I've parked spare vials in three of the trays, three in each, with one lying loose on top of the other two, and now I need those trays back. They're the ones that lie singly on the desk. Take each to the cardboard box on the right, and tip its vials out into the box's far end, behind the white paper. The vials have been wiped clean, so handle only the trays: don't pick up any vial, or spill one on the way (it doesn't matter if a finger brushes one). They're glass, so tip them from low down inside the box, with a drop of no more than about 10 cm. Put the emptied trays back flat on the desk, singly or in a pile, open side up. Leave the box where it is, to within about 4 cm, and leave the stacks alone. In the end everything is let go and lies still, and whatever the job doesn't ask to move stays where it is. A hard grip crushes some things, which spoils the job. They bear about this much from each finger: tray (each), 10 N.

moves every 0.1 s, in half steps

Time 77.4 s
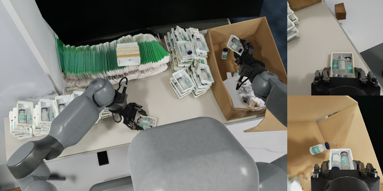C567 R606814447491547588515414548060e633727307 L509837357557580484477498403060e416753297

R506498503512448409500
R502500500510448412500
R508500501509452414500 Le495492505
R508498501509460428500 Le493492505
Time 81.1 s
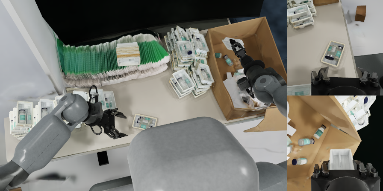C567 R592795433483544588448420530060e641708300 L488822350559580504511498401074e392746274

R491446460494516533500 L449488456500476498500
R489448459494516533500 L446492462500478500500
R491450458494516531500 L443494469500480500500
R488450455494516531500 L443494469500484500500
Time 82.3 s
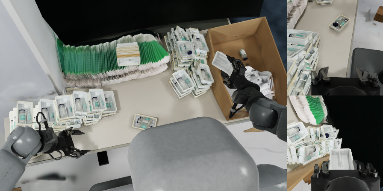C567 R580780407480545587526417549060e646693287 L451819336556580521537498407074e376727242

R480516440488516532500 L428502485500496500500
R480514440490514533500 L428502485
R485520438488516532500 L428504485498496502500
R485522438488516530500 L428504485
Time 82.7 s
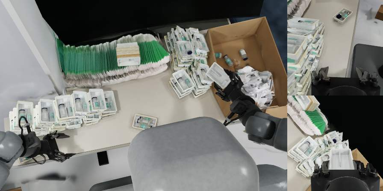C567 R575784394478547586555433551060e646691286 L435819333556580522539498408074e373719237

R482524442488516530500 L428504485
R484530442488516532500 L425504487500496500500e499486482
R479536445488516532500 L425506489e499490484
R475544447486516532500 L427506489
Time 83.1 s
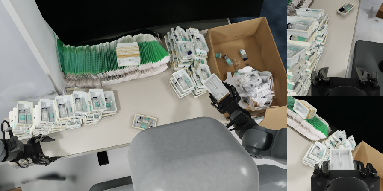C567 R573791384477548585575453547060e646693288 L421820330556580523540498408074e373716234

R470546454486514534500 L426506491
R471550458486514534500 L426508491
R476556465486516532500 L424508491
R475560467486516532500 L424508494
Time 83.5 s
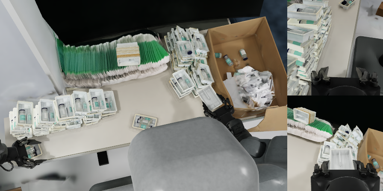C567 R569799378475549583587474542060e645698291 L409821328556580522540498408075e373714233

R476564475486516534500 L421508496
R477566480484516534500 L425510499
R476568486490508521500 L433512500
R475568489497500508500 L441510502
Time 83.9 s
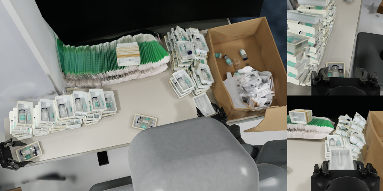C567 R566812374472551582594497534060e643708296 L395823327556580522540498409075e373716235

R483546491 L465506502
R487538496 L471506501
R488540500 L472506499
R486542499498498500500 L467506500
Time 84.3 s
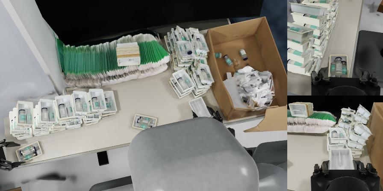C567 R563822374471551581594498535060e640716299 L388824327555580523541498409075e373719236

R490528498 L479504502
R494522499 L486504501
R494522499 L487504502
R494520499 L487504502
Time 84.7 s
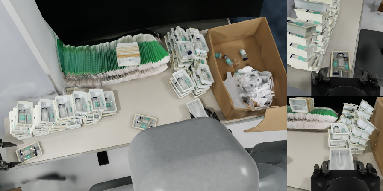C567 R561827374471552581594498535060e639720300 L384825327555580523541498409075e374720237

R496516499 L489502502
R496514499 L492502501
R496514499 L492502501
R496514499e498516489 L494502501
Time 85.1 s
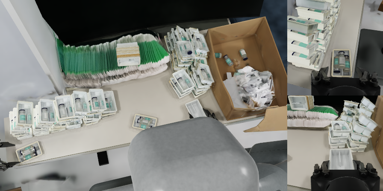C567 R561830374471552580594498535060e638723301 L383825327555580523541498409075e374721238

R498512500e498516487 L494502501
R498508500 L496502501
R498504500
hold
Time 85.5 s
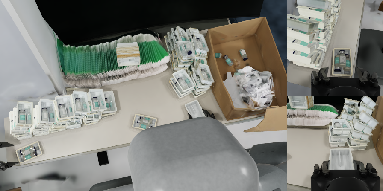C567 R560831374471552580594498535060e637725300 L382825327555580523541498409075e374721238

hold
hold
R500498498500500500515
R500498498500500500515
R503486492500500500511
